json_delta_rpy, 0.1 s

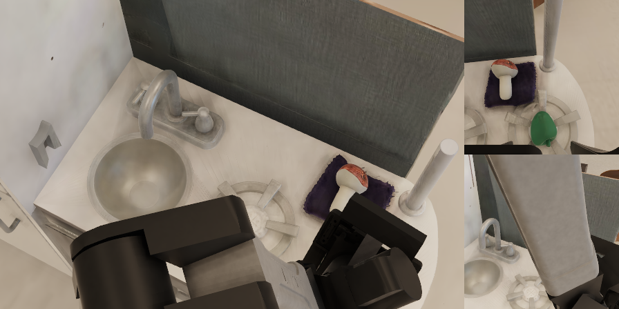R 275 -200 87, 71 -10 -70, -13 -99 1, 71. Camera -4 -167 971, 37 20 -91, 47 -88 0

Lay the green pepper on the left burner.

{"arm": {"position": {"x": -1.0, "y": -0.4, "z": -1.8}, "rotation": {"roll": 0.1, "pitch": 0.1, "yaw": -0.2}, "grip": 0.97}}
